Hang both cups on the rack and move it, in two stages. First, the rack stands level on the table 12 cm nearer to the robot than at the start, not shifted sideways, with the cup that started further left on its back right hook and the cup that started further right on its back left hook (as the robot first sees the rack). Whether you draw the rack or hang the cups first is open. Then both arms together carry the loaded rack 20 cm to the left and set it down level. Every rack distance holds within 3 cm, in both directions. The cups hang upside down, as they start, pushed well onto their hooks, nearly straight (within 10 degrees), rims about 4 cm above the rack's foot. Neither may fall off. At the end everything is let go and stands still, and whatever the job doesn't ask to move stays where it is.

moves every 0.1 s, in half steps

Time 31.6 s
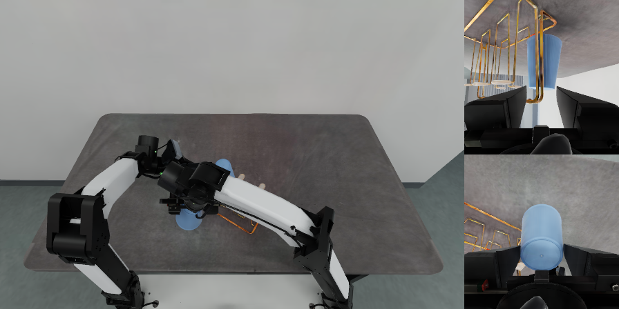C551 R468655326474592529403476491061 L469670366580553527467502594039

R547452518504522509490 L515504495
R557460521503524506490
R564460525503524506490 L498500503
R564458525503524506490
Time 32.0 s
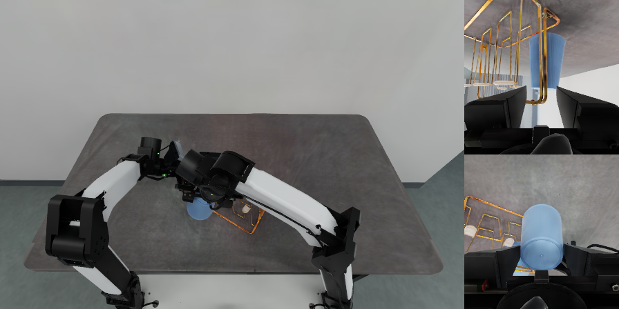C551 R479647330475591534404472504061 L470670366580553528467502594039

R565460524500524507490
R565462524501524505490
R567464525501522505490
R568468526501522505490
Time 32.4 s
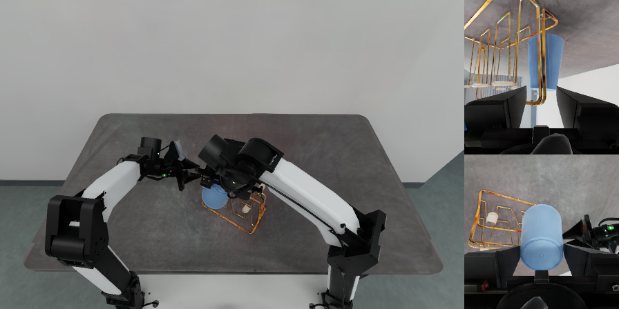C551 R490641334476590537407468516061 L470670366580554528466501594039

R568470526501522505490
R566478529501522503490
R567488532501520498490
R569492533501520498490
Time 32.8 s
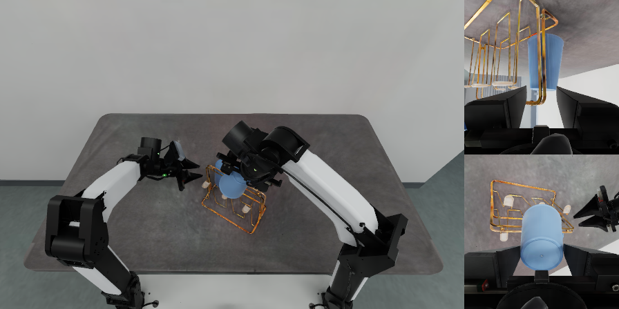C551 R504637340481589541411467531061 L470670366579554529466501594039

R571494534501520498490
R571496534501518498490
R570498535502518497490
R567506536499516495490
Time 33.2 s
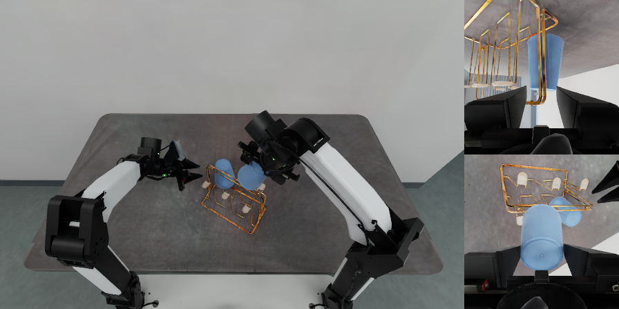C551 R518636347488590543415468543061 L470670366579554529466501594039

R561510535497514494490
R549512528495512493490
R526520519492506491490
R513524514489504491490
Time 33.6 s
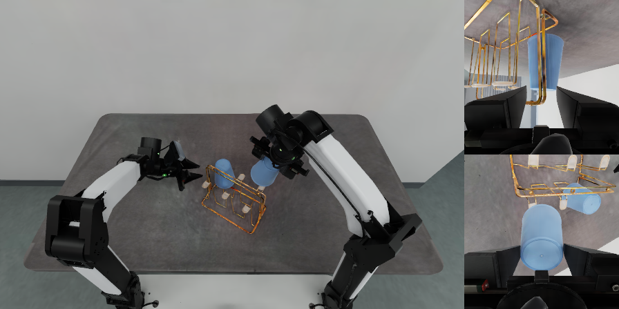C551 R526639352495592539417474550061 L470670366579554529466501594039

R507524511491502492490
R505518507492502493490
R501510505495500497490
R501508503497500498490
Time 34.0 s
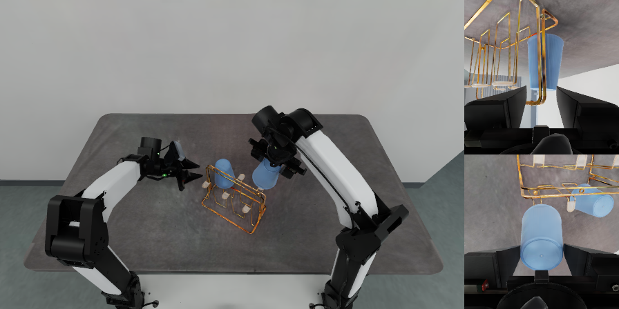C551 R527644353500594533417482553061 L470670366579554529466501594039

R500508500497500498490
R497510498495500497490
R497512498
R497508498497500498490
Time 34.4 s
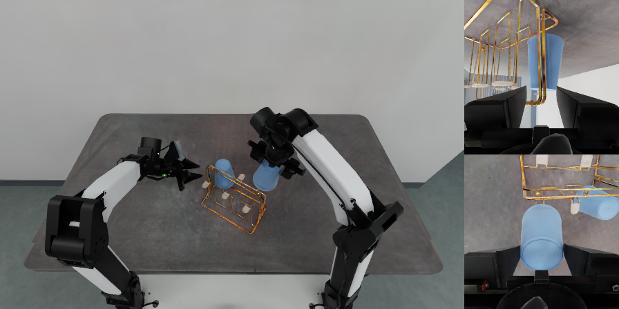C551 R527647353502595530417485553061 L470670366579554529466501594039

R497504498
hold
R498496499
R498496499
R498496499
R498496499
R498496499
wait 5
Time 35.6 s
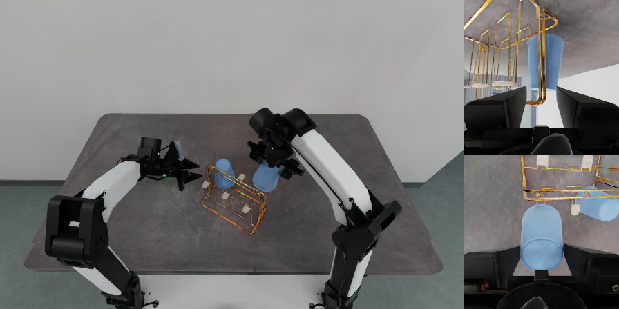C551 R527647353503596529417486553061 L470670366579554529466501594039

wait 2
R497504498
R496510495
R493518496
R490524497
R490534501497500498490
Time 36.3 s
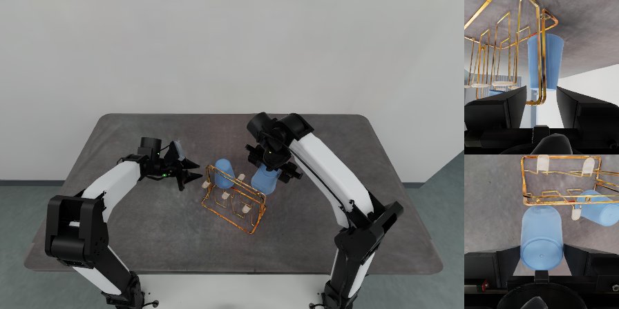C551 R525649352502596529416486553061 L470670366579554529466501594039

R491540504495500497490
R490548506493500496490
R489554507491500495490
R490558506490500494490
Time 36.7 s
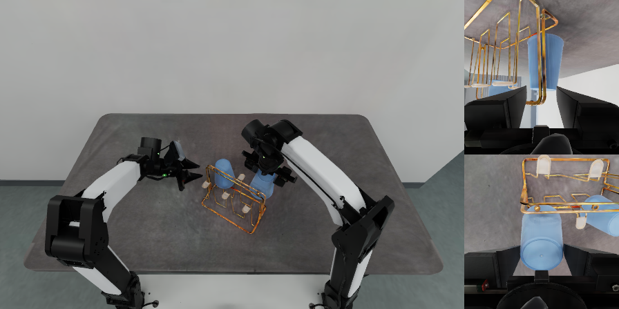C551 R524658352505597524416491554061 L470670366579554529466501594039

R491560504487498495490
R493560505489500496490
R494560503489500496490
R496556502493500496490
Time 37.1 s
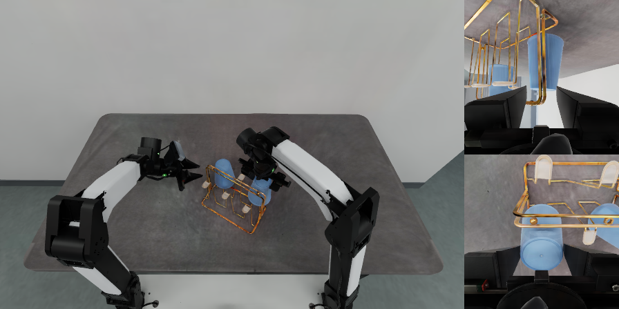C551 R522669353508598518416498554061 L470670366579554529466501594039

R499550502495498497490
R498540503
R498534503
R500522500497500501517
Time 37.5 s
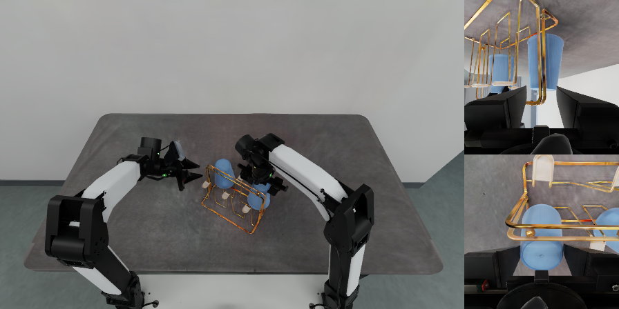C551 R522675353509598517416499554062 L470670366579554529466501594039

R500512500497500501517
R502506501498500499515
R503506499
R503506499
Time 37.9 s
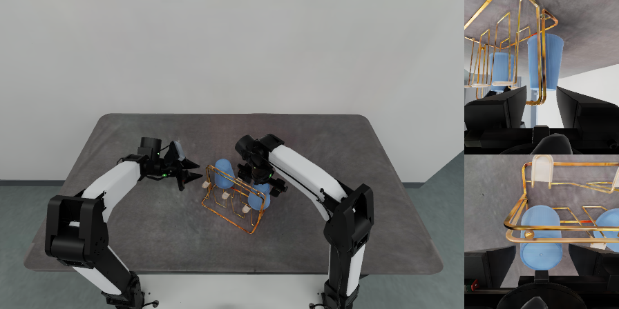C551 R522676353509598516416498554077 L470670366579554529466501594039

R503506499
R503506499
R503488499
R503472499
R504454493504496498500
R505450487509490496500
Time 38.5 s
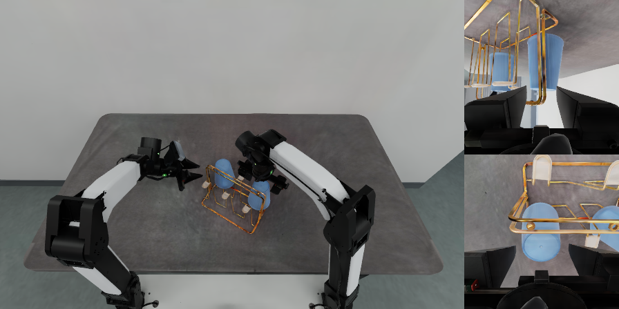C551 R522671353508598517416498554077 L470670366579554529466501594039

R508456482519482495500
R506466478527476493500
R503476479532472493500
R502478480534472494500
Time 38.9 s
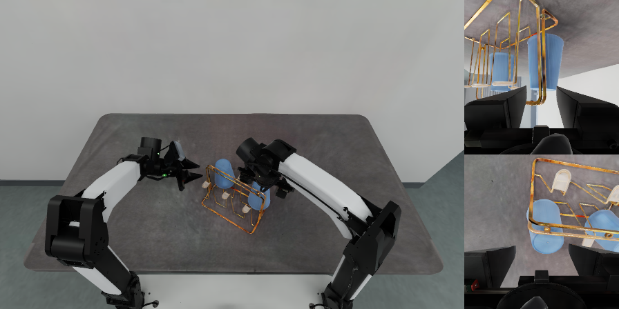C551 R523664348508594532409494541077 L470670366579554529466501594039

R501476482535472495500
R501476482536472493500
R501476482536470493462
R501476482536472493462
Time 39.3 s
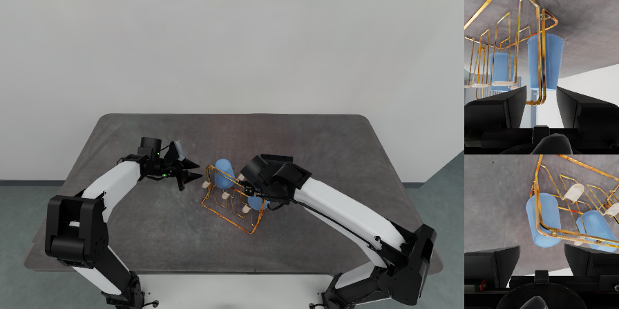C551 R524660343503585552403491521064 L470670366579554529466501594039

R499478481535472495475
R499484481535472495494
R498504480535472495500
R498522480536472493500
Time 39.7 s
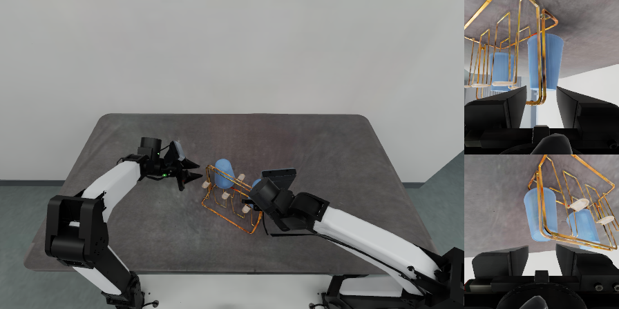C551 R524658338494572569400491501040 L470670366579554529466501594039

R497530485531476495500
R496524491526480499500
R494518494521486500500
R494512494516488500500
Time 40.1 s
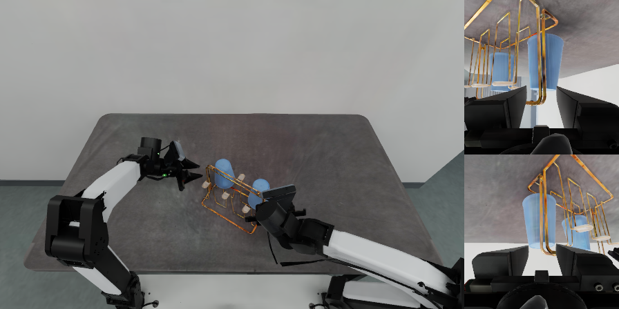C551 R524666335486560579401496486040 L470670366579554529466501594039

R495508497513492501500
R497506498511494502500
R498506496511494502500
R498506496509494501500
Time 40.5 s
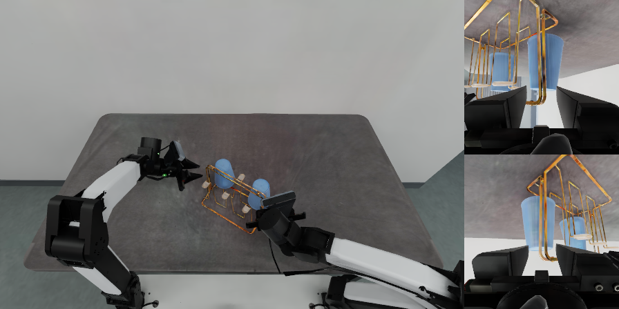C551 R524668334484556581402498482040 L470670366579554529466501594039

R498506496509494501500
R498506496508494502500
R497500498508496502500
R497496501
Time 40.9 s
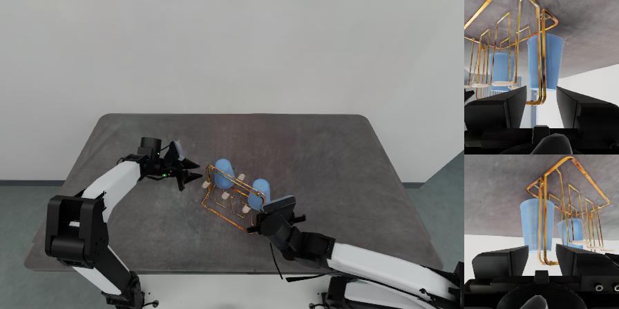C551 R524670333481553583402499478040 L470670366579554529466501594039

R497494501
R497496501
R497496501
R499496502
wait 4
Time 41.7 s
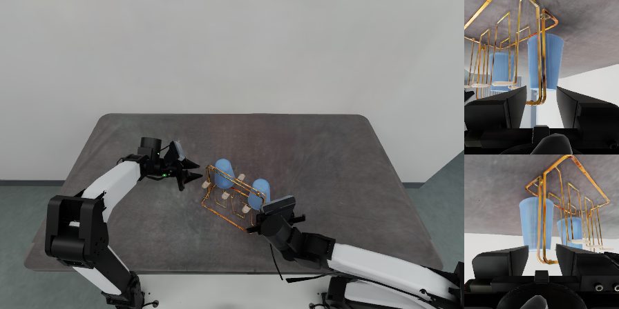C551 R523669333481552583402499478040 L470670366579554529466501594039

R497504510 L510506503
R494510518 L518512506
R490520529 L531522511
R488524537 L536528514
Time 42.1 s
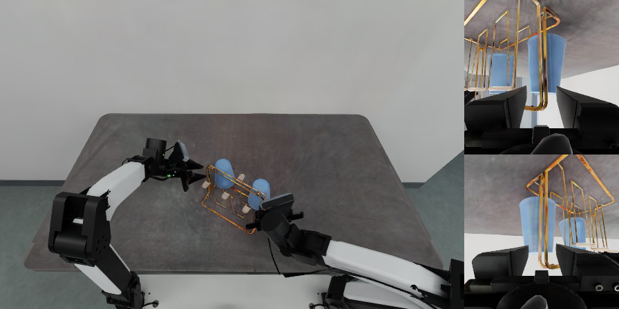C551 R523672338482552584402499479040 L474673367580554528466501594039

R487520534 L530524515
R487516527 L525518512
R489508515499496502461 L513510510500498500461
R493504505499496502461 L504504505500498500461
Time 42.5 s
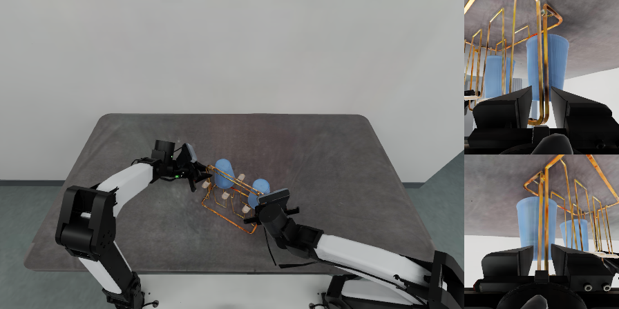C551 R522675342481552583402499478020 L478676369580554528466501594019

R496500500499498502475 L500502504500498500476
R496500500500498500487 L502502501500500500488
R496500500500498500487 L502502501500500500488
R496500500500498500487 L499502502502500501488
R496492500 L499494502
R497484498 L499486502
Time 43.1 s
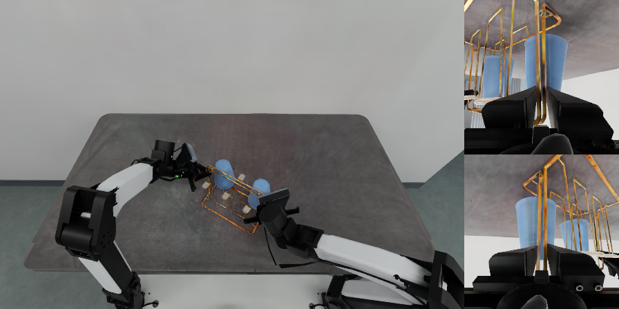C551 R522675342481552583402499478015 L478676369579554528465502594013

R491472499 L495474501
R486460501 L491460504
R473454503 L475452504
R460454502 L463452504505502499490
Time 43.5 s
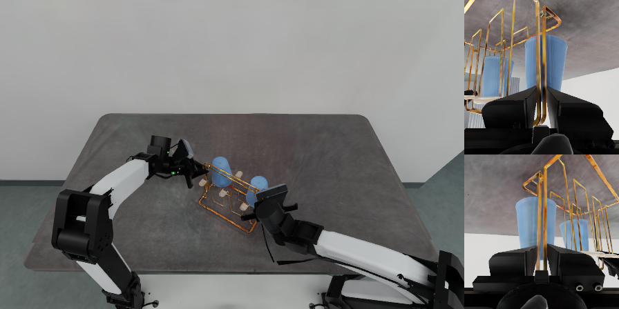C551 R519669342480553582403499478015 L475671369578555528464503593013

R441462503 L444462505505504499490
R430470501 L433470505505504499490
R446480501 L448478502505504499490
R447486500 L451484502505504499490
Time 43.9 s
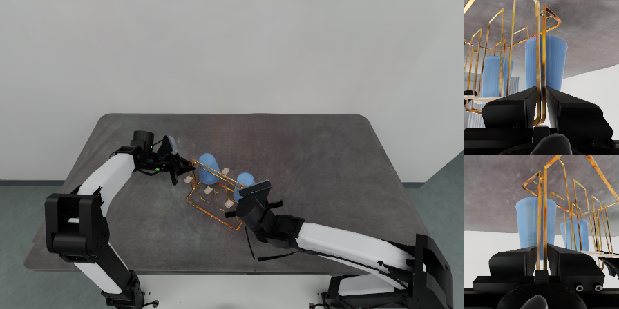C551 R507666343480553582403499478015 L463667369578556529464503593013

R436490500 L441486503506504497490
R435490501 L438488503506504497490
R436492500 L439490502506506497490
R431490499 L436486502506506497490
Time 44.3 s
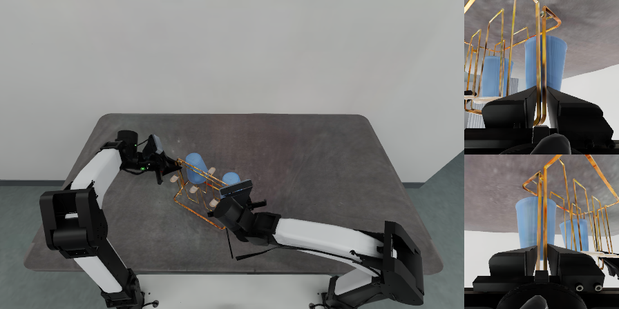C551 R496666343481553582402499478015 L452668369578556529463503593013

R436492500 L439488502506506497490
R437498501 L440494500506504497490
R433502500 L435498501507504495490
R449502501 L453496501507504495490
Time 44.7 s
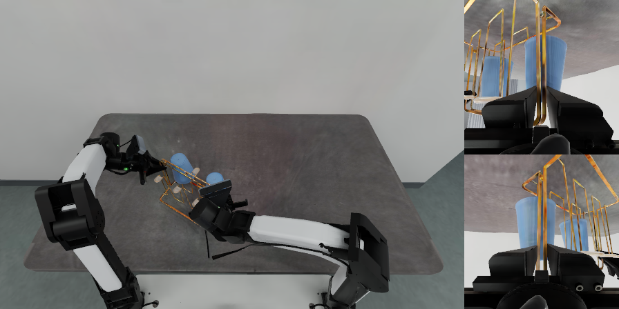C551 R482667343480553582403498477015 L437669370578556529463504593013

R459508499 L462502501507506495490
R460514502503502499490 L463508504507506495490
R465524501 L468518503507504495490
R477526500 L478520501507504495490
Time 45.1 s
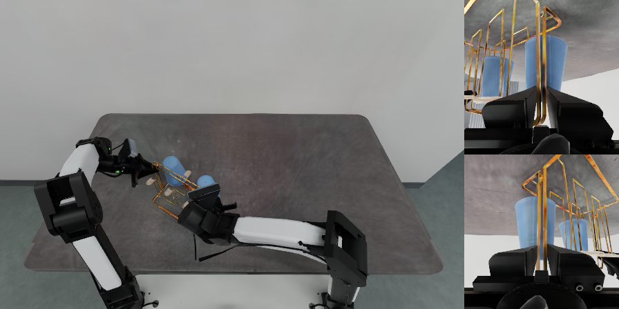C551 R475671343480553582403498477015 L431673370578556528464504593013

R490520501 L492514502507504495490
R495518501 L498512503507502495490
R499514502 L502508504509502496490
R499512502 L504506505506502497490
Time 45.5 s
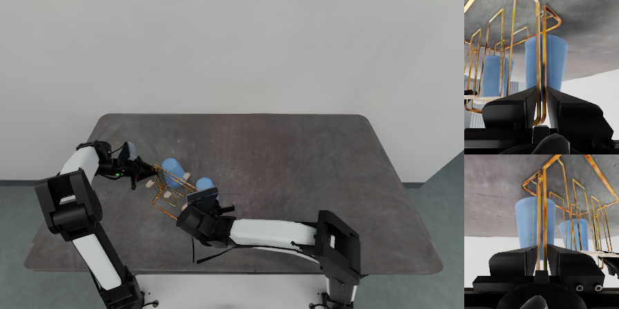C551 R473675343480552583402498478015 L429676370579555529464503593013

R498508499501500498525 L503504502505502499527
R498506499501500498525 L502504501503502499527
R500506500499500497520 L503502499501502498520
hold
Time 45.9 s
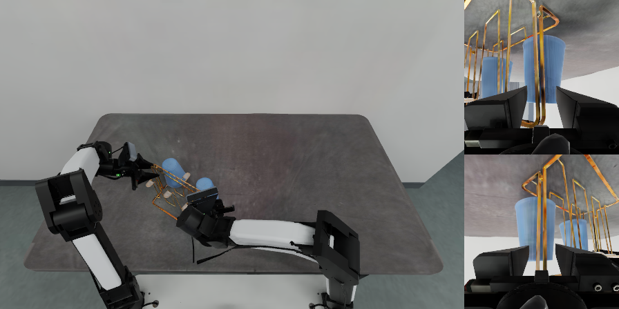C551 R473675343480552583402498478038 L430676371579554530465500594038

R501504498
R499504497
R499504497
R501494487 L490490494
R505484475 L477478491
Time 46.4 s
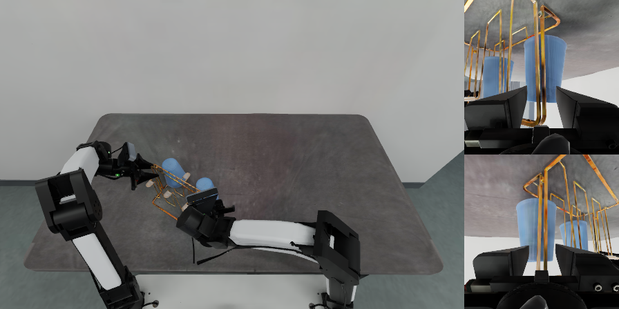C551 R474675342481553583403499477038 L428676370579554529465500594038

R520472461 L460464486
R535466455 L452456479
R556480459 L461464480
R568494466 L473474482
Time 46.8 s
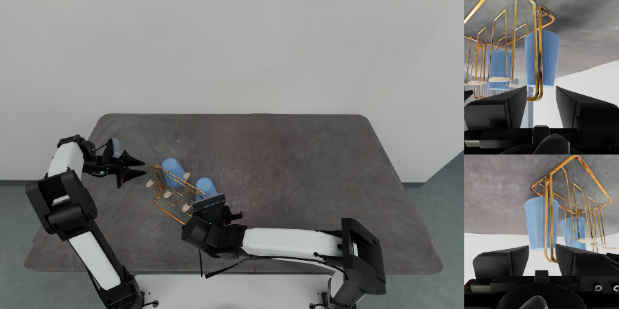C551 R480669334479552583403499476038 L420668368579553530465500594038

R562498476 L484484488
R561496478 L489492491
R569500477 L495500493
R569500477 L498502496
